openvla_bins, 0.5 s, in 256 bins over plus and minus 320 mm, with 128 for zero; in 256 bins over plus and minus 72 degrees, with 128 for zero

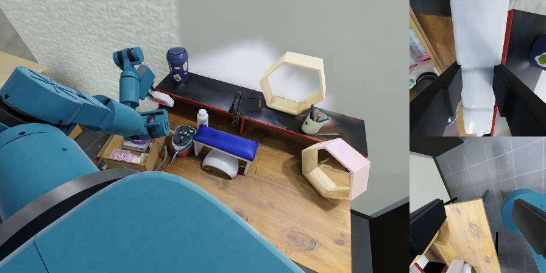R 557 456 448, 17 47 87, -63 73 -27, 72. L -280 -231 1042, 18 24 95, 38 -91 15, 28. Base. Head 43 50. Camera 886, 1 -64 -77

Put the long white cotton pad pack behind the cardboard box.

128 128 128 128 128 128 255 138 137 163 132 130 126 76 128 128 128 128 128
